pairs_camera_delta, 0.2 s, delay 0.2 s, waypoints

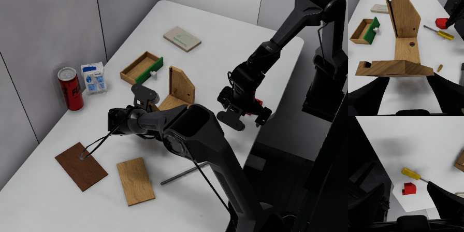R 203 -5 1253, 11 42 90, -81 -49 32, 99. L -58 21 1228, 35 3 94, 86 39 -33, 88. Camera 1023, 0 -64 -77

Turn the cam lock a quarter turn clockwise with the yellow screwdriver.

R: position x=+2 y=+8 z=+4 rotation rx=+7.9 ry=-10.9 rz=-16.7 grip=+1 | L: rotation rx=+0.4 ry=-0.1 rz=+0.0 grip=-7
